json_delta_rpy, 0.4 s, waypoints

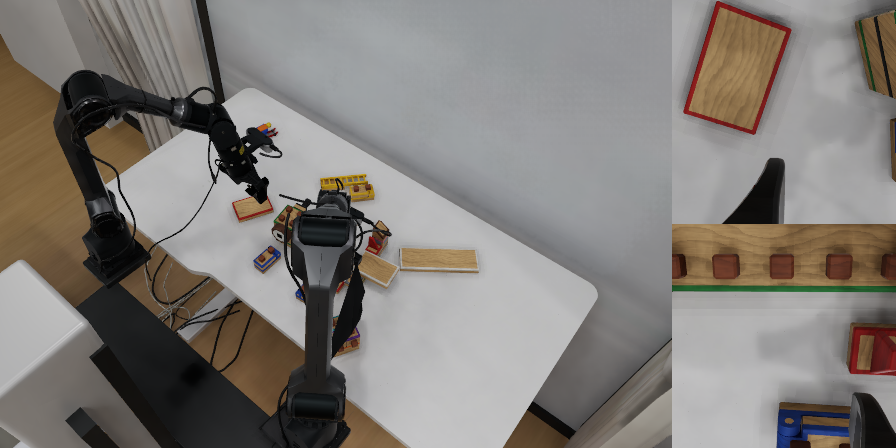R 299 -70 96, 3 7 -100, 17 -98 -6, 15. L 294 179 166, 17 -11 -98, -10 -99 9, 85. Camera -242 -561 1182, 46 40 -79, 66 -75 0

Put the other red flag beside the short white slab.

{"right": {"position": {"x": -0.9, "y": -14.1, "z": -22.0}, "rotation": {"roll": -3.1, "pitch": 2.0, "yaw": -1.3}}, "left": {"position": {"x": 0.0, "y": 2.0, "z": 4.0}, "rotation": {"roll": -0.5, "pitch": -1.6, "yaw": -0.8}}}
